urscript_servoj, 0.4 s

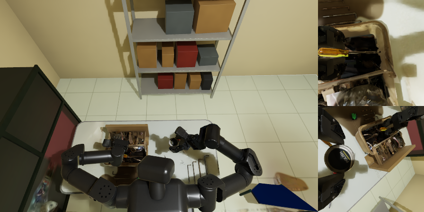R joints -53 -62 32 -136 -105 75 -17, 357 -95 274, 32 56 -77, 87 -50 0, 68. L joints -89 64 -116 -139 165 -70 72, 333 296 99, 3 20 -98, 99 -17 0, 20. Camera -112 -24 1392, 57 2 -82, 0 -100 -2
servoj([-0.9242, -1.0794, 0.5605, -2.3808, -1.8412, 1.3145, -0.3053]) # right
rq_move(45) # right
servoj([-1.5472, 1.1160, -2.0175, -2.4179, 2.8785, -1.2302, 1.2617]) # left
rq_move(195) # left

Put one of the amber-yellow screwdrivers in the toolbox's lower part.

rq_move(79) # right
servoj([-1.4783, 1.1069, -1.9816, -2.3930, 2.8447, -1.2281, 1.2569]) # left
rq_move(255) # left
